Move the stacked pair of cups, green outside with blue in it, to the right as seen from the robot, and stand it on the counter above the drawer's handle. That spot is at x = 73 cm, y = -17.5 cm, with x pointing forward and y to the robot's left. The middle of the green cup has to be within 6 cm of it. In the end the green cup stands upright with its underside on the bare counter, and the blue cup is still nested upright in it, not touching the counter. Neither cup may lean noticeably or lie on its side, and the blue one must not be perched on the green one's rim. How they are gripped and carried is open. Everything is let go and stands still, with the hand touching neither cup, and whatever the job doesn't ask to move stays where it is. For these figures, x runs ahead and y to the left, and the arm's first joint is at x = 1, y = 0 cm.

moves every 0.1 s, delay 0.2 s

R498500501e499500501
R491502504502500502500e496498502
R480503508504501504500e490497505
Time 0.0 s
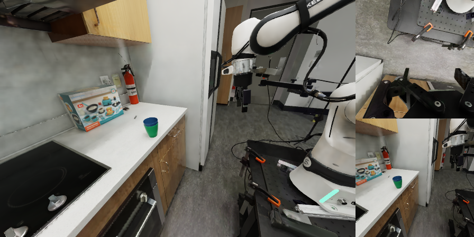C528 R575558377513599488478491403088e653454310

R466506512506501506500e484494508
R453508514508502508500e476492512
R441510515509503510500e469491515
R431511516509504512500e462490518
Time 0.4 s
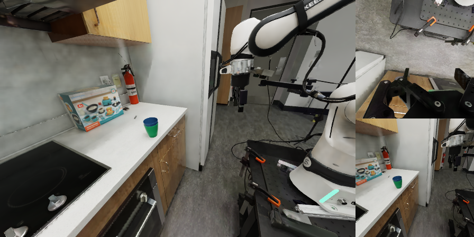C528 R567560381506600496479497402088e649453312

R422511516509505514500e456490520
R415510516510505516500e451491522
R410510515510505517500e447493522
R407510511509505519500e443495522
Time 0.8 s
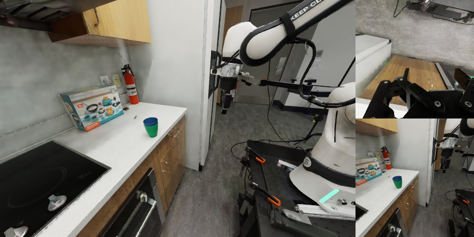C528 R545563386490599508476505403088e639451316

R405509507508505520500e441498522
R406509503507505521500e440501521
R408508498506505522500e439504519
R412507493505504522500e440507517
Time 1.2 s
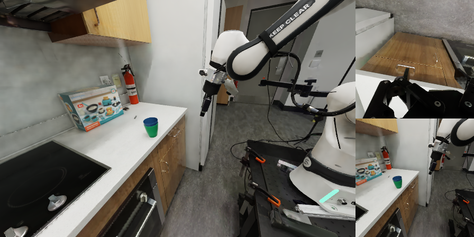C528 R519565388470594519472510405088e625450322

R418506489504504522500e442510516
R424505487503504522500e445512515
R433504487501504521500e448514513
R441503487500504520500e452515511
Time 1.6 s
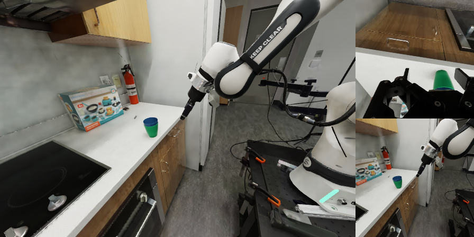C528 R498566384452584524468509406088e612452326

R448502485500503518500e456515508
R455501485500503516500e462514506
R463500486499503514500e467513504
R471500490499502511500e474511503
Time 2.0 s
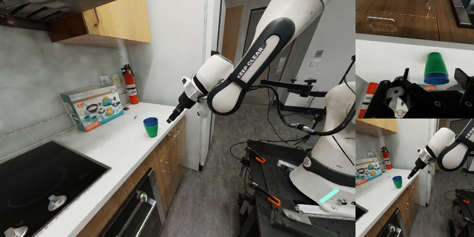C528 R483566380438574526465504406088e601455328

R480499494499502508500e482508503
R487499499499502505500e489505502
R491498502500501503500
R493497502
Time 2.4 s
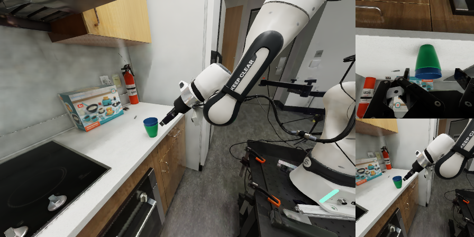C528 R477567377432568527464501407088e595458329

R494497502
R495497502
R495498502
R496498501
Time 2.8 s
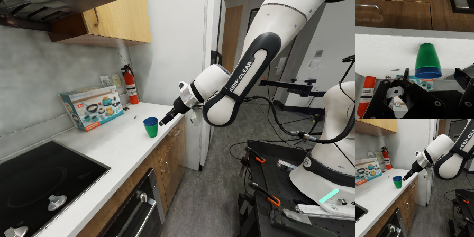C528 R476567377431568527464501407088e594458330

R497500501
R498500501
hold
hold
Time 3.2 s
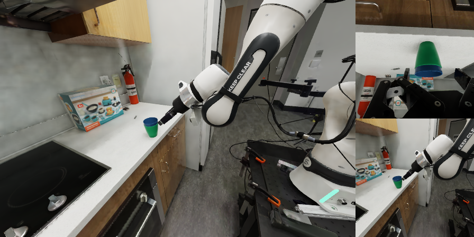C528 R475566377431567527464500407088e593458330

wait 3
R490508502
R479517504
R469526507
R462533510
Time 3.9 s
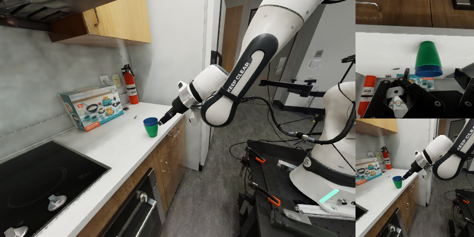C528 R473568378431567527463500407088e590461331

R468527509
R470526509
R472523509
R476518508
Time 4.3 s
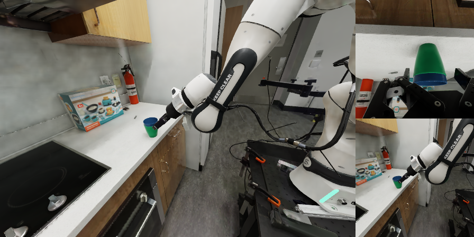C528 R465576380431568527463500407088e582466334

R480514507
R486509505
R490505503
R494502502
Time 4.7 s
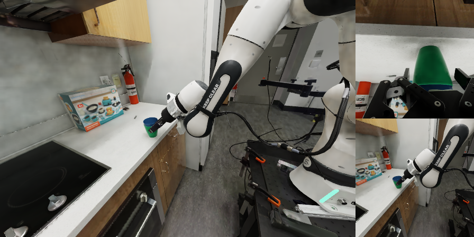C528 R460581382431567527463500407088e577470335

R497501501
R498500501
hold
R499500501500500500493
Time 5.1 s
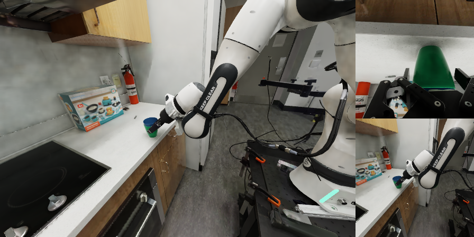C528 R459581382431567527463500407088e575472336

R499500500500500500493
R500501500500500500460
R500501500500500500460
R500501500500500500460
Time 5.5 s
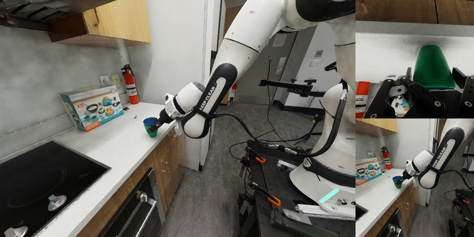C528 R459581383431567527463500407079e575472336

R500501500500500500460
R500496500500500500460
R501491500500500500460
R502480502500500500460
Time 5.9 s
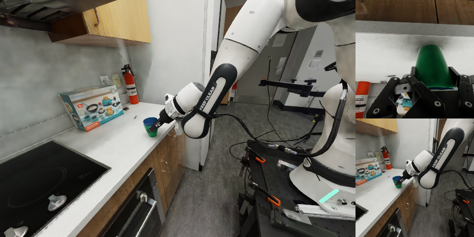C528 R459581383431567527463500407067e575472336

R503469504
R504471503
R506478502
R508486501
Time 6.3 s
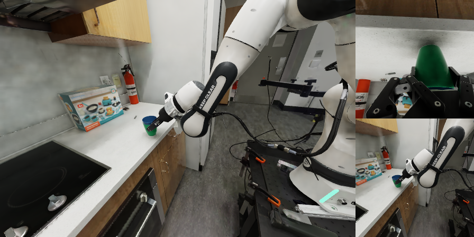C528 R457577383430565528463500407067e576471336

R508493500499500497490
R509496500499500497490
R509496500499500497490
R508495500
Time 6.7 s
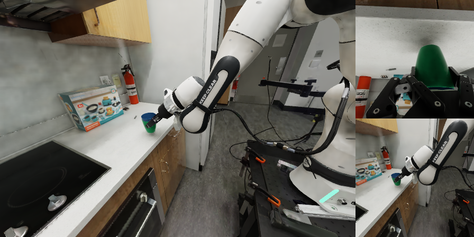C528 R457575384430566528463500407067e578469335

R507495499
R506497498
R504500498
R502501499
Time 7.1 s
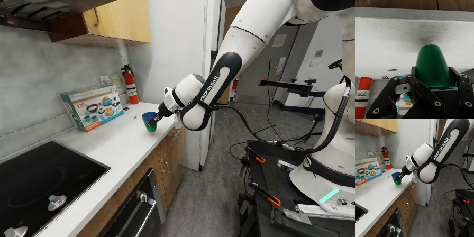C528 R459573384431567528463500407067e579468335

R500502500
R499501500
R498501500
R498500500
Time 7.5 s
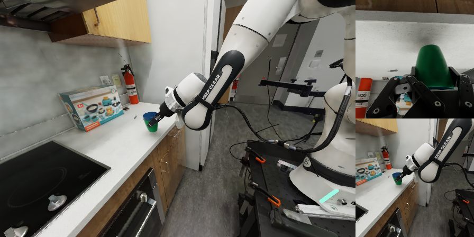C528 R460573383431567527463500407067e580467335

R498500500
R498500500
R498500500
R498500500
R498500500
R498500500
R498500501
R498500501
R498500501
R498500501
R502498513500502501490
R506497524500503501490
R511495536500505500490
R515495544500506500490
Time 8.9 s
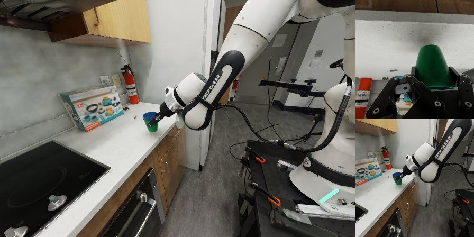C528 R460573385432567528462500407067e581467336

R514495539499505500490
R514495538499505500490
R514496537498506500490
R513497533498506500490
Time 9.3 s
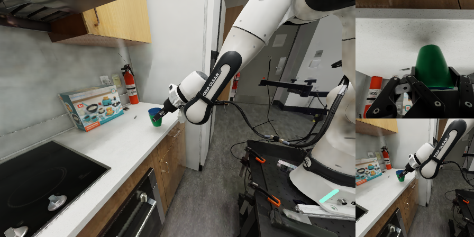C528 R466572400433567533457502410067e583467340

R513497534498506500490
R514498536497506500490
R512499533497506500490
R513501537497506500490
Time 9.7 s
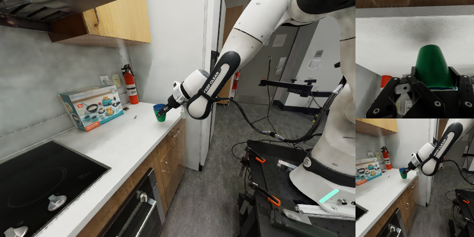C528 R470570410434566536453502412067e585467344

R513502539497507500490
R510504534497506500490
R510509536498506500490
R509514537498507500490
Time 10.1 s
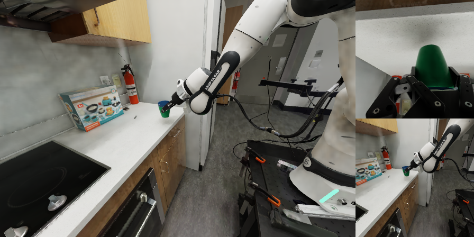C528 R476570422436566540448502414067e587468348

R505514527497505500490
R501521518497505500490
R499526511498504500490
R496527505498503500490
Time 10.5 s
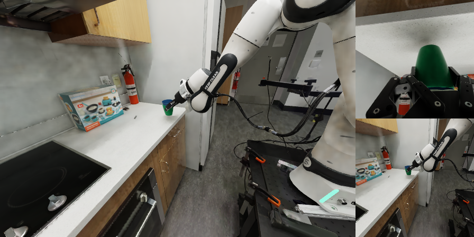C528 R480572431439567542444502417067e587470352

R495526504499503501490
R494519503499503502490
R494514502499503502490
R495509502499503502490
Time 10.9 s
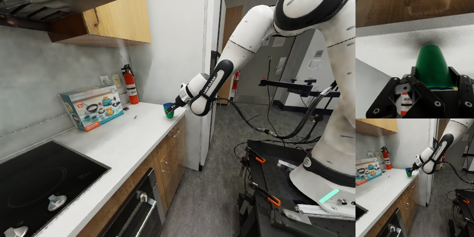C528 R481580431440568542444501417067e585472355

R495505502500503502490
R496505502500503502490
R496506501500503502490
R496506501499503501490
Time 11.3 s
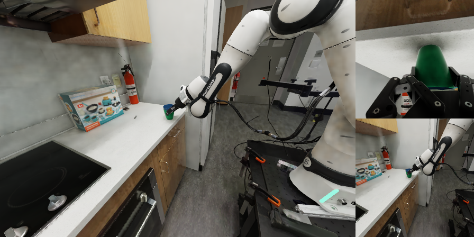C528 R480581432439568542444501417067e584474355

R497506501499503501490
R497505501499503501522
R497505501499503501522
R497503501499503501522
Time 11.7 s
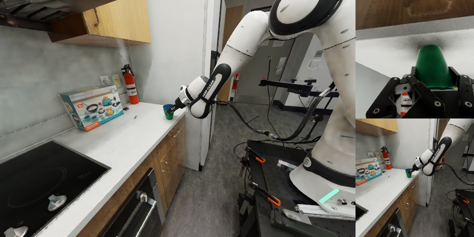C528 R480581432439567542444501417067e583474355

R497501501499502501515
R504492496499502501507
R513484493
R523472486
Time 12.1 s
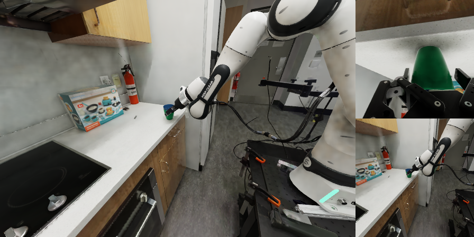C528 R479582432439567542443500418088e583474354

R534461479
R541453474
R545448471
R541453474
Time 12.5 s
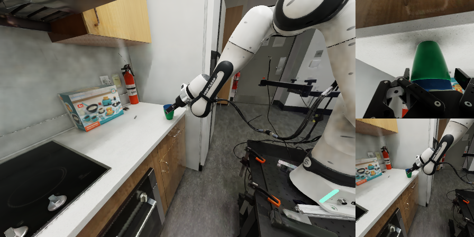C528 R482574429438566543442500418088e587470351

R536460477498500497500
R527475482498500497500
R521487486498499497500
R516497489499499497500
